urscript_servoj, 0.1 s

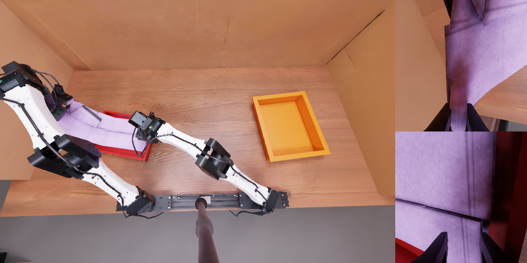R joints 59 154 138 -46 -10 73, 306 291 40, 11 48 -87, -20 -85 -49, 25. L joints 38 129 137 -82 -27 63, 330 607 224, -10 49 -86, -39 -82 -42, 12. Camera 63 32 796, 33 -1 -94, -2 -100 0
servoj([1.0252, 2.6852, 2.4042, -0.8019, -0.1658, 1.2820]) # right
rq_move(184) # right
servoj([0.6682, 2.2589, 2.3858, -1.4388, -0.4716, 1.1057]) # left
rq_move(223) # left

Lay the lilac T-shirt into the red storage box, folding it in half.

servoj([1.0187, 2.6108, 2.3570, -0.7744, -0.1901, 1.2873]) # right
rq_move(182) # right
rq_move(255) # left
